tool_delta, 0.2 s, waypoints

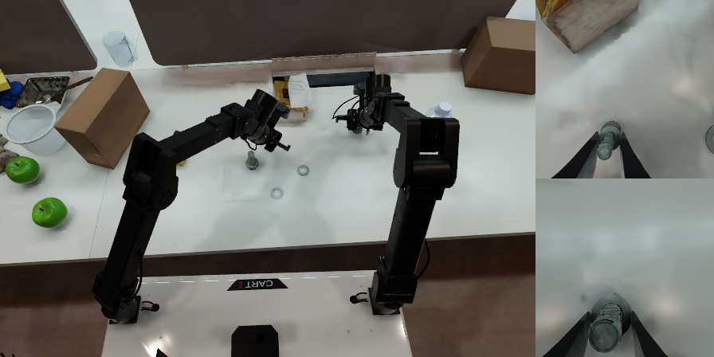R 267 791 647, 2 87 50, 100 0 -3, 36. L -8 788 583, 28 87 40, 81 0 -59, 19. Camera 832, -2 87 50, 100 2 0

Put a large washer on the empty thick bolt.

R495499507500499500513 L497499505500500500513
